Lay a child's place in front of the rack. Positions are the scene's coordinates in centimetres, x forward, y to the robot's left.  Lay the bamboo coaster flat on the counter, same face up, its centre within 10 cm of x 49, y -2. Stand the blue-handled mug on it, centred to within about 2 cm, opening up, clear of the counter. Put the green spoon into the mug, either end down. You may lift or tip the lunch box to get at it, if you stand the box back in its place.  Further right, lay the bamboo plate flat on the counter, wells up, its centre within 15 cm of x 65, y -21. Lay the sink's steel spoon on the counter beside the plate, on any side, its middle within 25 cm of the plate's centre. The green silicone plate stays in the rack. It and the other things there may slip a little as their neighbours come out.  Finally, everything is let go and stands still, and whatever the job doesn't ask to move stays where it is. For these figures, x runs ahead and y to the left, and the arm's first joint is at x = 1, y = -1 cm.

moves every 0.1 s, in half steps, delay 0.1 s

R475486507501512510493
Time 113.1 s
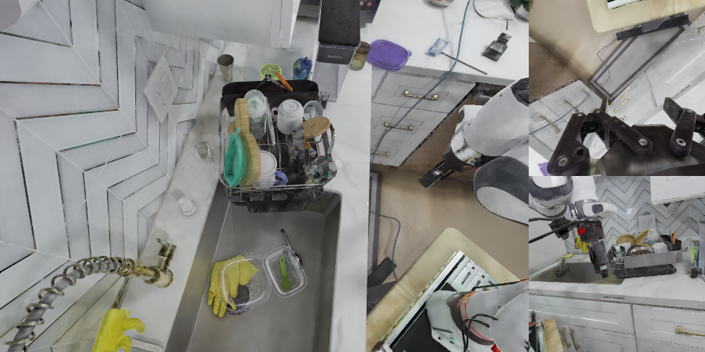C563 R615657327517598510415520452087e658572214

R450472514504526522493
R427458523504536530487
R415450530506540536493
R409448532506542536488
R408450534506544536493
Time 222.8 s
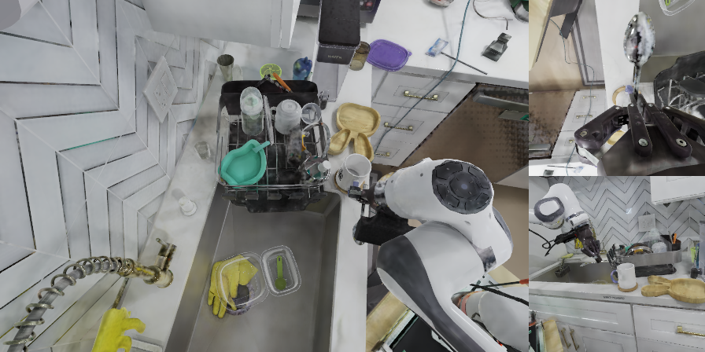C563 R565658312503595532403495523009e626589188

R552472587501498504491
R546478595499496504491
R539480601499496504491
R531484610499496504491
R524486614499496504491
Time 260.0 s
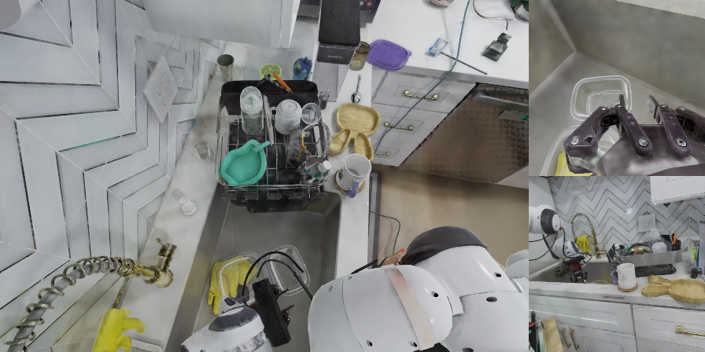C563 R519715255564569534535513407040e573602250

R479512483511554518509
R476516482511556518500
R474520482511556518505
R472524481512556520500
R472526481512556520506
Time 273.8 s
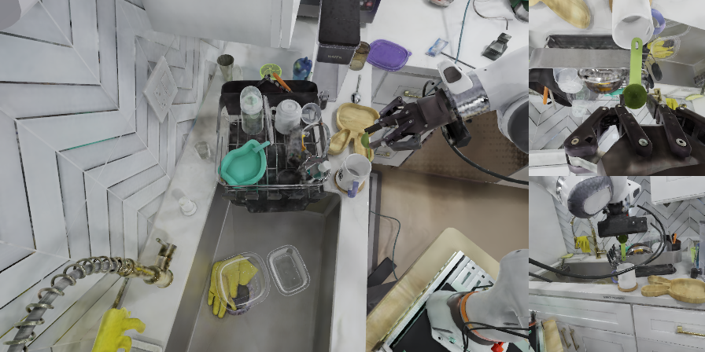C563 R563634341427568496505500400039e701593265

R490586503
R492592502
R492574502503504503464
R494572502503504503473
R495570504503504503482
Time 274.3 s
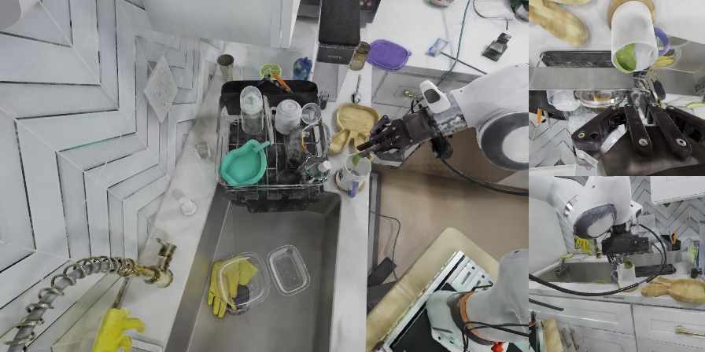C563 R563649341428569495506499400014e700592267

R500500500500500500490
R500500500
R501488502
R502496501
R504498501
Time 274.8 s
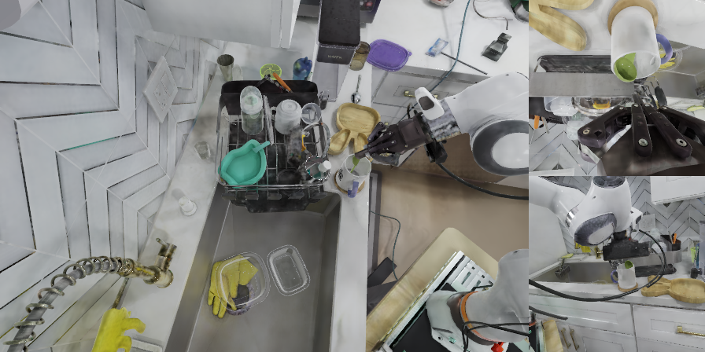C563 R563653341428569495506500400000e699592268

R504498501
R505498503502486493514
R508496506506472486506
R509494510512460482511
R505492517515456479500
R504496520516454477513
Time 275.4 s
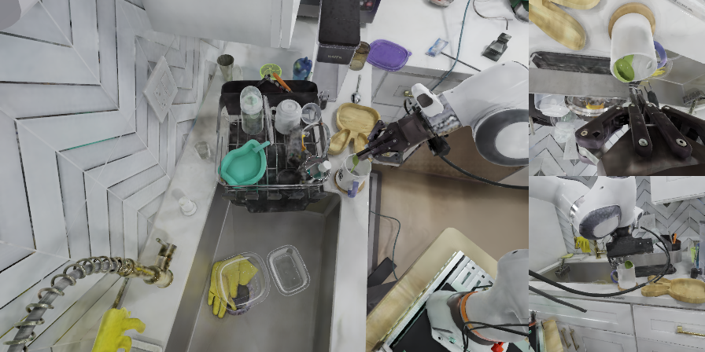C563 R564653340433573488520502402010e698592270

R504500522516452477507
R506502521516452477512
R507504523516452475506
R507504523516452475506
R507504523516452475500
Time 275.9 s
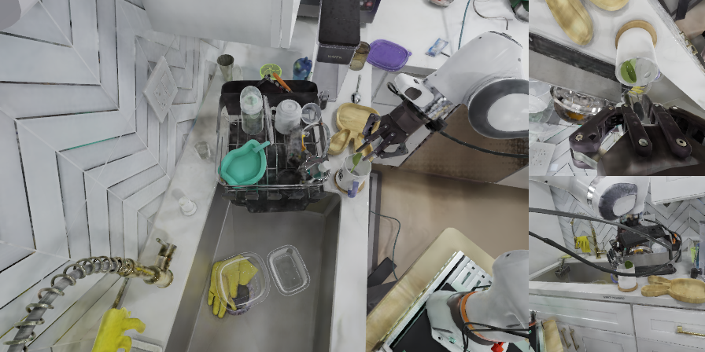C563 R566652341450583478550507413026e691590279

R507506523516452477500
R507506523516452477500
R507508523516452477500
R507508523516452475500
R507508523516450475500
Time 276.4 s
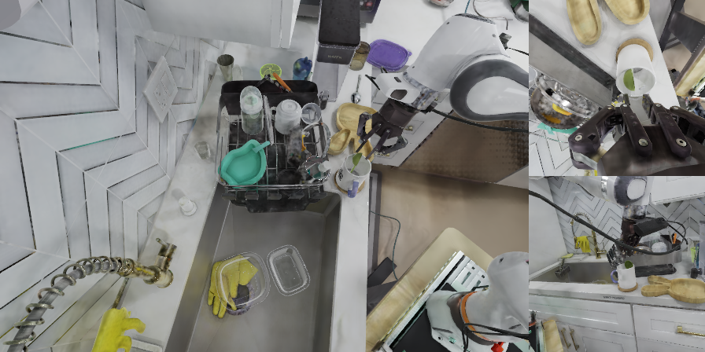C563 R567654343470592474575505434027e681587285

R507506523516450475500
R504502520512466482500
R502498516507480490500
R502498514505492495500
R503498512
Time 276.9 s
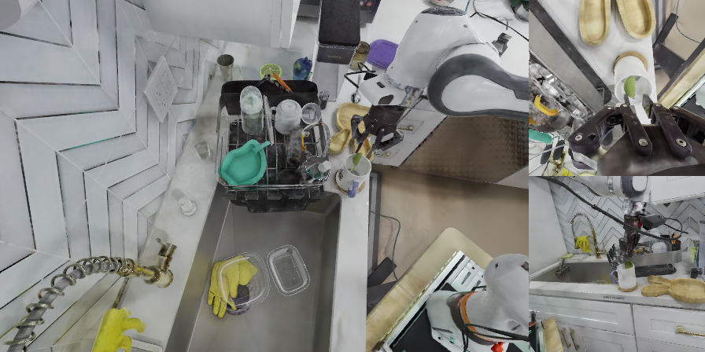C563 R568655345487596476588500453027e673584289

R503500510
R502500508
R500500506
hold
hold
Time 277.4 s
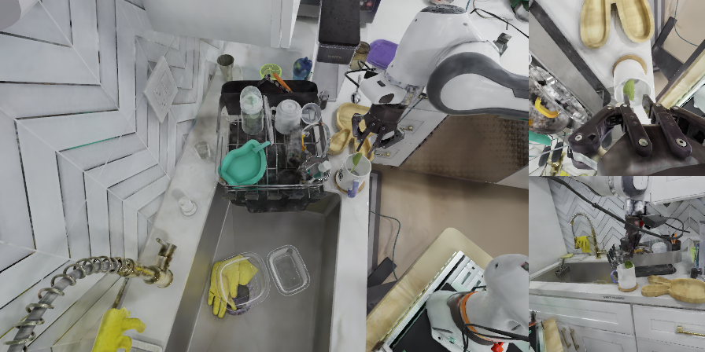C563 R569655346488596477589500454027e672583289

hold
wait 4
R495506495499502502500
R490512493499504502500
R487524489
R485534485
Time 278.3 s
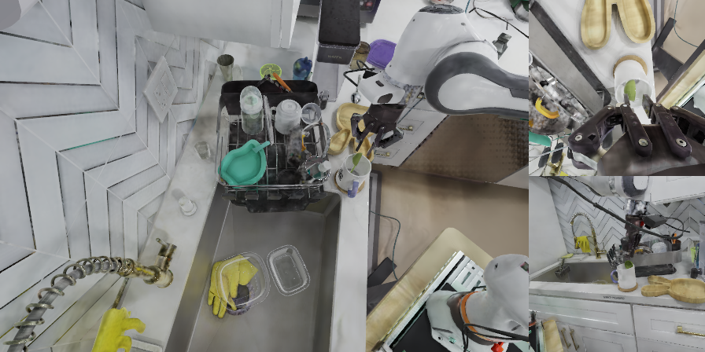C563 R569655346489597477589499454027e671583289

R485542483
R483544484501504504500
R482544486501506504500
R482544488503506503500
R483544490503506503500
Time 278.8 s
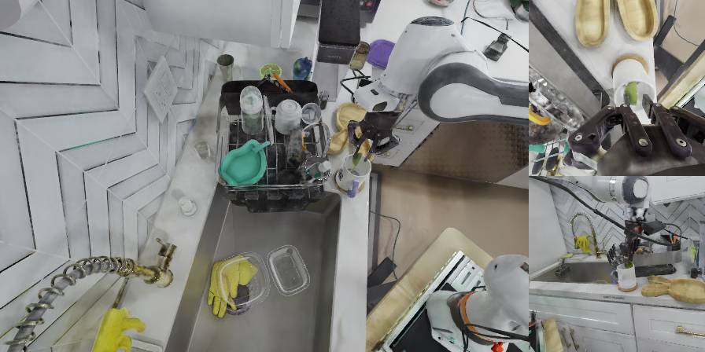C563 R568661344489596475589498455027e671584290

R485544490503506503500
R485534492503506503500
R488524493503506503500
R486516496503504503500
R487512497505504505500
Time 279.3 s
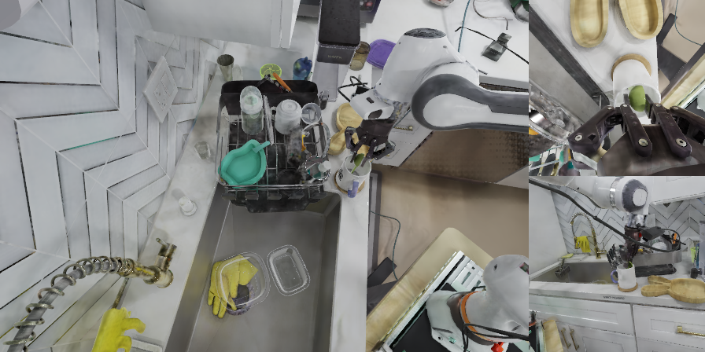C563 R567665343490596474589498455027e671584290

R487512499505504505473
R489512499503506503473
R493510496503504503476
R497506497501504502485
R501504496501502502487
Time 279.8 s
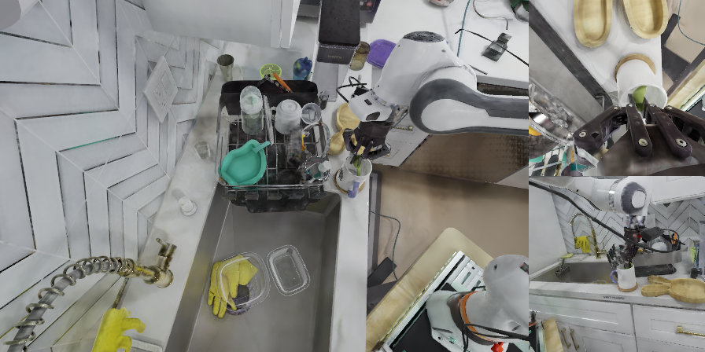C563 R566666343488596476588500453013e671584290

R503502497500502500487
R503502497500500500487
R503502497
R503502495
R503502497
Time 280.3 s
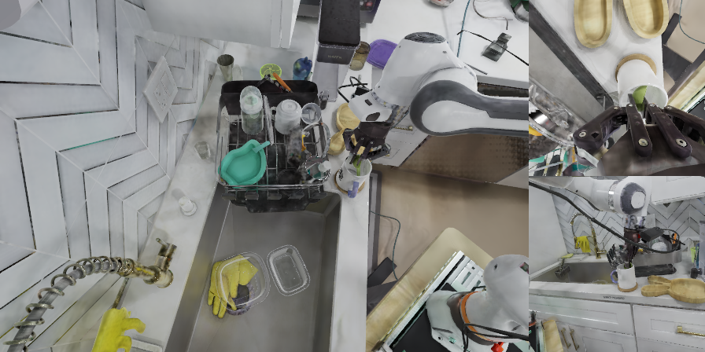C563 R565667343487597477588500452013e671584290

R503502497
R503492495
R503480495
R501470496
R501460496
R501452496
R499446496
R499454498
